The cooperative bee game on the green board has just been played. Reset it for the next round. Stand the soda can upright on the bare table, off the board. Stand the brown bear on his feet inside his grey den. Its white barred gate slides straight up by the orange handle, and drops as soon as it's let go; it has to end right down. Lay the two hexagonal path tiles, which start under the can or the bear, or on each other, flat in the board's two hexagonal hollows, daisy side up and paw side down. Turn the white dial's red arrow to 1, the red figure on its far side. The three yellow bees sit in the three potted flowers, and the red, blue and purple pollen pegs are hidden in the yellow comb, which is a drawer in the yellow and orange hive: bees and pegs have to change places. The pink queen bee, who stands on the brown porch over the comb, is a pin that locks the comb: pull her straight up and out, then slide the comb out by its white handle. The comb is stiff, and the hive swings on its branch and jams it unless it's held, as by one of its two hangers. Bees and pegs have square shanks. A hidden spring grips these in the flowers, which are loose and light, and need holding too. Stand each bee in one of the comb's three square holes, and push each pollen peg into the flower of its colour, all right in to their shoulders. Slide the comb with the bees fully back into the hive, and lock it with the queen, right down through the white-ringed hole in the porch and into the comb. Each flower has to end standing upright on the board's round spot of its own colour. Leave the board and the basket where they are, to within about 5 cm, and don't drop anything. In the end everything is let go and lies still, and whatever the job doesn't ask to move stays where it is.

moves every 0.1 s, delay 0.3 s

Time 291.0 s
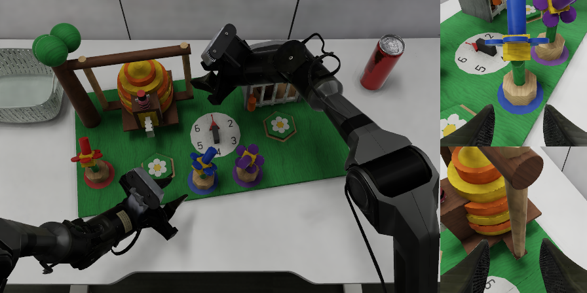C565 R489681373426559532543505590040 L479702321561555556565505424037

R508493460470537502500 L501503504
R511506461470537500500 L500504502
R514519462471538499500 L500504502
R516527461471538498500 L500504502
R516535458471535497500 L500503502
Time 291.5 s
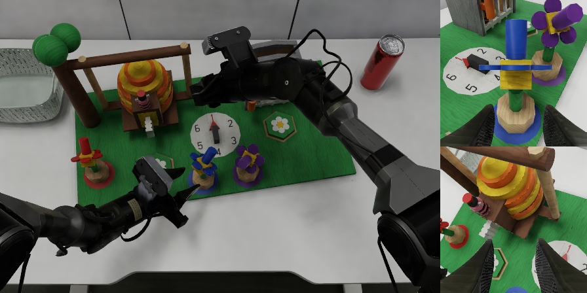C565 R491669354442572538579539548032 L484702325566551555564500423037

R515539455472533497500 L500501502
R512534463478524497500
R508526470484517498500
R504514484491509499500
R501506492496504499500
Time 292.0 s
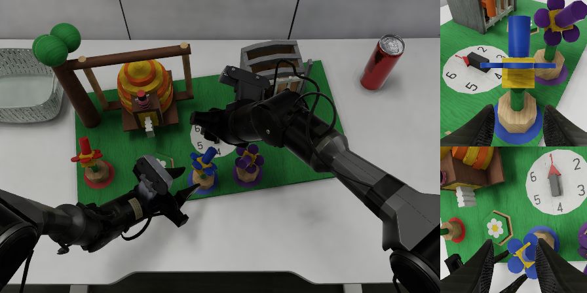C565 R497681337462588530589543488032 L484703326566552555564499423037

R500502497
R500502498
hold
hold
L502502501
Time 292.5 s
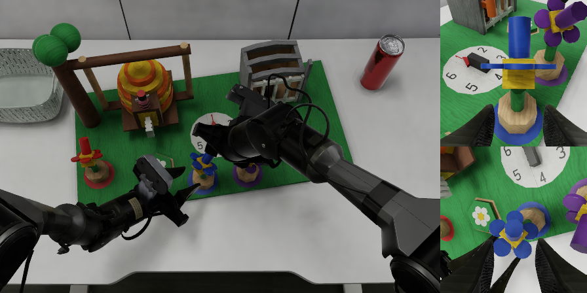C565 R498684333465590526588541477032 L484703326566552555564499423037

L503504503
L508507507
L512508511
R498503501 L515509513
R497505502500499501500 L516510514
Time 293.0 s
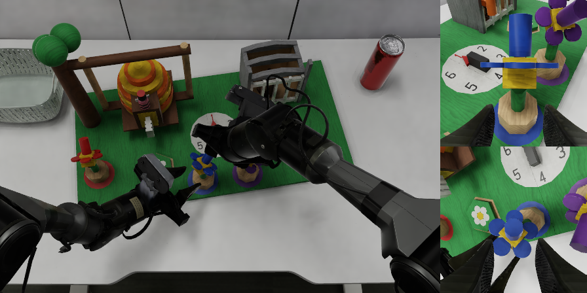C565 R498685333465590526589540477032 L485704327566552554564499423037

R494511504500498501500 L513508510
R491518506499497502500 L510505507
R490522507498497502500 L506502504
R489523507498497503500 L503500502
R491518507499498503500
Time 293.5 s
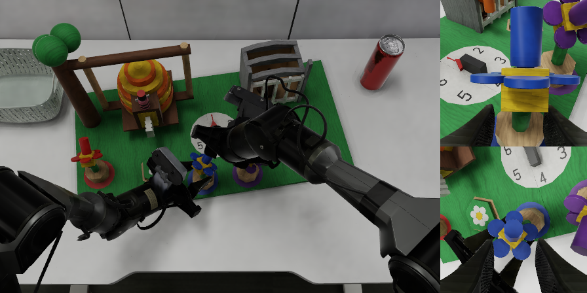C565 R497687333465590525589540480032 L490709332566552554564498423037

R493513507
R496507506
R498504504
R499503504
R499502504
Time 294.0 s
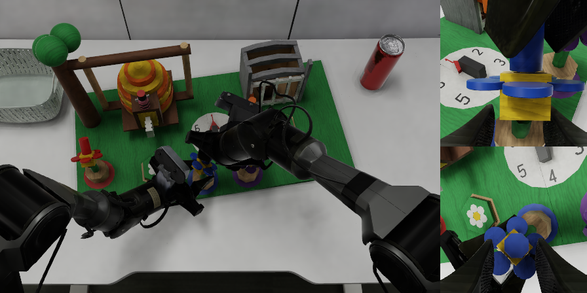C565 R494693334462590522589542483032 L491709332566552554564499423037

R500502503 L500500500500500500462
R500502503 L500500500500500500462
R500502503 L500500500500500500478
R500502502 L500500500500500500486
L500500500500500500486
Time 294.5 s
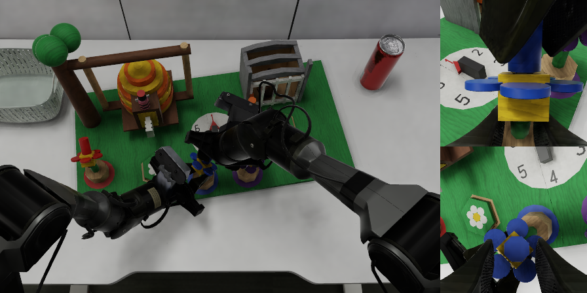C565 R493694335462590522589542483032 L491709332566552555564499423018

L500500500500500500486
hold
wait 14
R500500500499500500468
R500500500499500500468
R500500500499500500483
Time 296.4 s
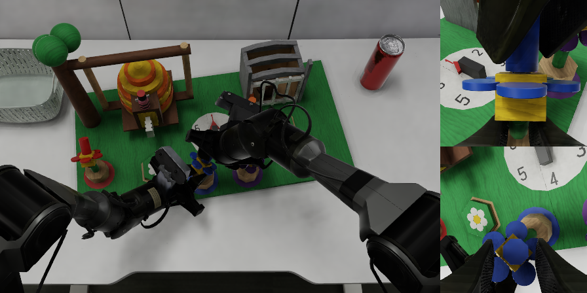C565 R493694335462590522589543482032 L491709332566552555564499423014

R500500500500500500484
R500500500500500500484
R500500499498500501490
R500501499497500503490
R499502499495500505490
R499504498494499507490
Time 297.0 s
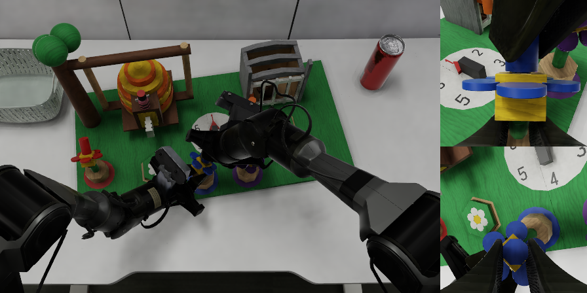C565 R493694335461589522588543482017 L491709332566552555564499423015

R497505497495499506490
R496506496496500504490
R495507495498500502490
R495508494
R494508494
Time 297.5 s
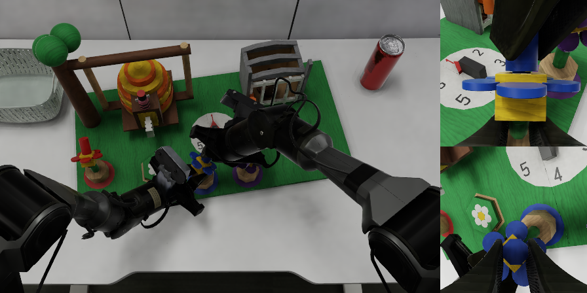C565 R493695336454587516585548479017 L491709332566552555565499424015

R494508494
R500500500
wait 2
R498501498
R498501498500500500516
R499501499500500500516
R499501499500500500511
hold
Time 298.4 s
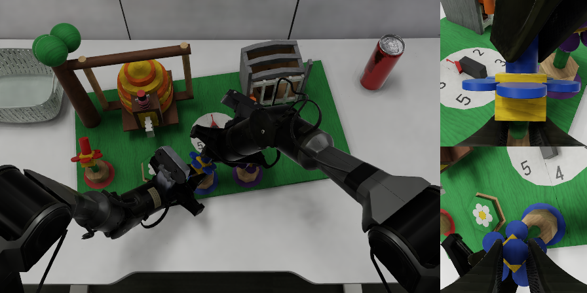C565 R493695336454587516585549479020 L491709332566552555565499424015

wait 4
R502495500 L500500500500499500521
R505492499 L500500500500500500521
R510483497 L500500500500500500516
R515477495
R524470492502500499500 L496497498
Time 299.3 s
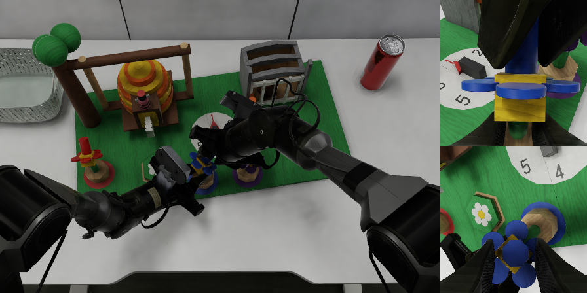C565 R493695335454587516585549479031 L491709332566552555564499423033

R533467491504499498500 L494495496
R545461490508499497500 L488489490
R553457489512498496500 L483483486
R556457488514497495500 L474478482500499502500
R555458488515496495500 L468476480499498503500
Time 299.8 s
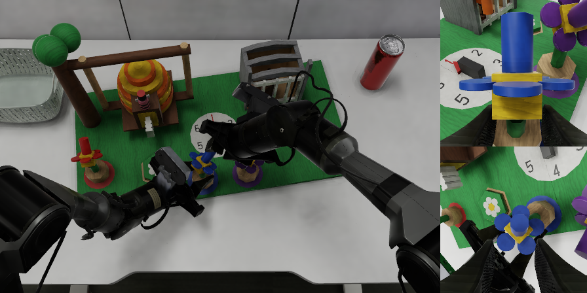C565 R501681333452585521584552482031 L490707331566552555564499423035

R545469489511497495500 L456471480500495506500
R534479491508497496500 L447468481502492508500
R521492494504498496500 L441464485504487507500
R512500496501499497500 L438462488506483506500
R507503497 L439457492506479502500
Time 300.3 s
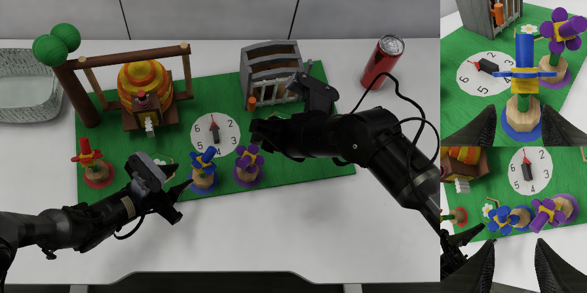C565 R519663329454581536585552494031 L476694325561552559567504426035

R506504498 L440454495506476498500
R506503498 L444451498504474494500
R505503498 L447449499502474491500
R504502499 L451450500496476494500
R503502499 L453450500493478497500
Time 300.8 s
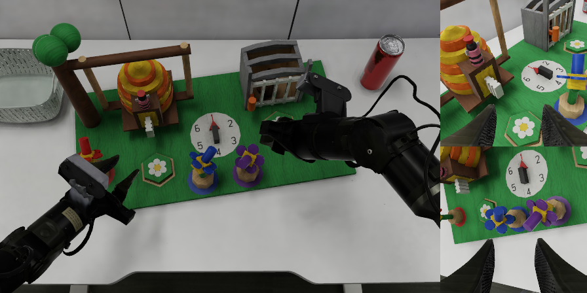C565 R521662328454581537586551495031 L453673323541544580585513449035

L461464498490483501500
L468477496490487504500
L481490496492493504500
L490496497496496502500
L495499498
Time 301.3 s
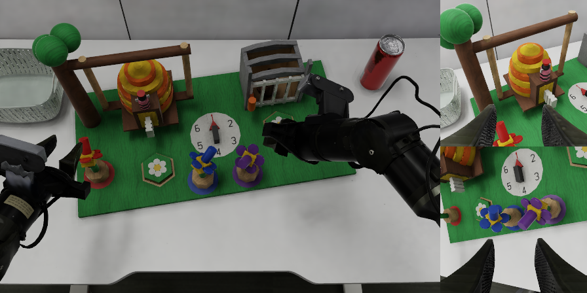C565 R522663328455582536587550495031 L436655324519549585596508474035

L497499498
L497498499
L497499499
L498499499
L499498499
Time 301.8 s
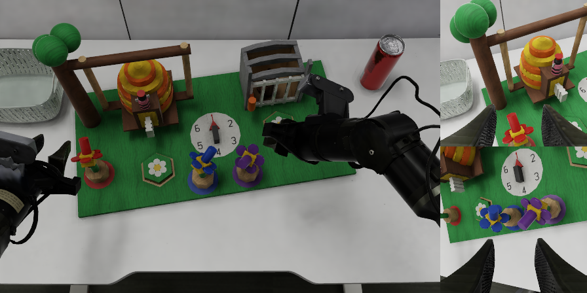C565 R522663328455582536587550495031 L434654323515552584597509477035

hold
hold
hold
hold
hold
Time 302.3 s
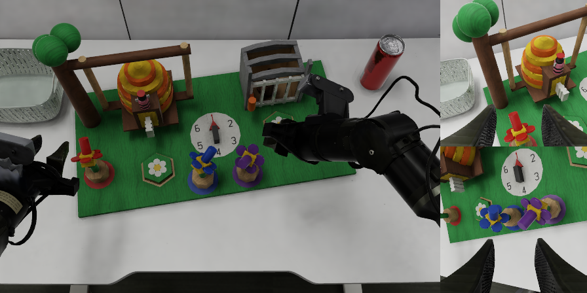C565 R522663328455582536587550495031 L433654323515552584597509477035

hold
hold
hold
hold
hold
